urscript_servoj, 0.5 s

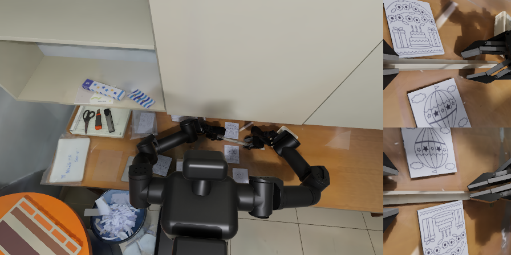R joints -30 -67 47 -91 -26 10 56, 426 -298 21, 13 62 -77, 98 -20 0, 44. L joints -50 16 -69 -84 0 26 -45, 459 -139 27, 11 -68 -72, -93 19 -32, 11. Camera -176 37 1209, 51 2 -86, 7 -100 2
servoj([-0.5169, -1.1735, 0.8201, -1.5953, -0.4573, 0.1746, 0.9751]) # right
rq_move(151) # right
servoj([-0.8649, 0.2848, -1.2027, -1.4693, -0.0062, 0.4539, -0.7856]) # left
rq_move(228) # left

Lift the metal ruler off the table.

rq_move(255) # right
servoj([-0.7933, 0.3944, -1.2757, -1.6273, -0.1537, 0.3701, -0.5414]) # left
rq_move(255) # left
